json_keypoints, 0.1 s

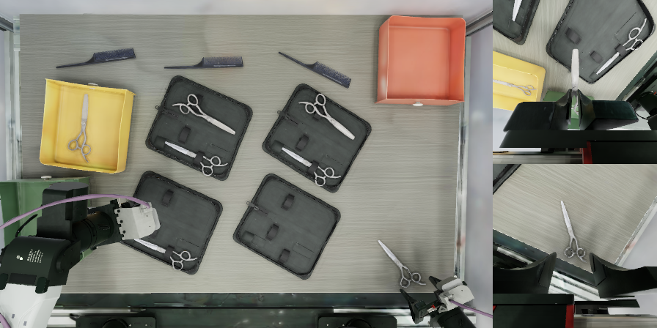R 128 -444 58, 57 28 -77, 43 -90 -1, 69. L 307 268 119, 6 -27 -96, -97 -26 1, 11. Camera 450 -5 844, -3 -2 -100, 1 -100 2
{"right": {"points": [59.3, -477.8, 150.0, 108.8, -403.8, 57.9, 147.2, -484.4, 57.1]}, "left": {"points": [299.0, 300.5, 234.1, 291.5, 263.5, 119.1, 321.8, 271.6, 118.8]}}

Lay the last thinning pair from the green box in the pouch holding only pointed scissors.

{"right": {"points": [59.3, -477.5, 150.0, 108.9, -403.7, 58.0, 147.1, -483.9, 57.1]}, "left": {"points": [318.0, 229.0, 231.2, 299.3, 199.9, 115.8, 318.8, 195.7, 115.4]}}
